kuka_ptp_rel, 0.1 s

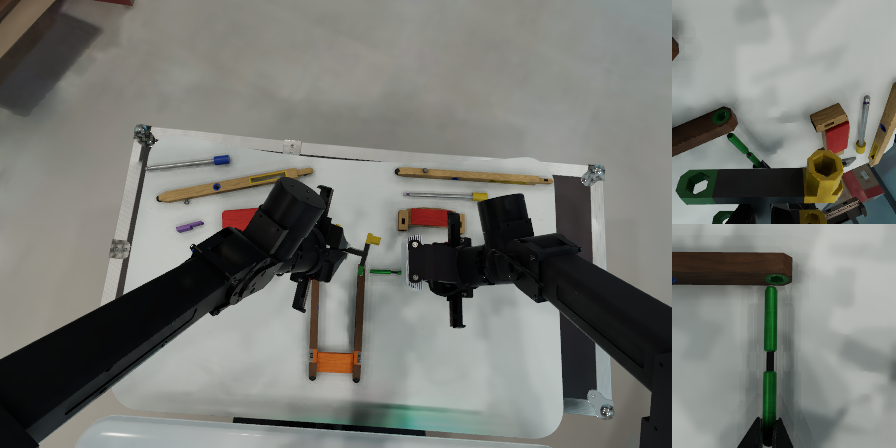R joints 14 116 59 -21 -33 -75, 320 -127 25, -2 57 -82, 100 3 -1, 6. L joints -35 111 67 -15 16 -113, 339 0 96, 19 -52 -83, 93 -18 33, 8. Camera 226 3 759, 22 1 -98, 7 -100 0

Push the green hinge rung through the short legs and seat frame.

R: PTP_REL {A1 -0.01, A2 0.13, A3 -0.11, A4 0.22, A5 0.00, A6 -0.01}
R: GRIP(0.0)
L: PTP_REL {A1 0.33, A2 2.89, A3 3.25, A4 -3.44, A5 0.05, A6 -2.58}
L: GRIP(0.0)
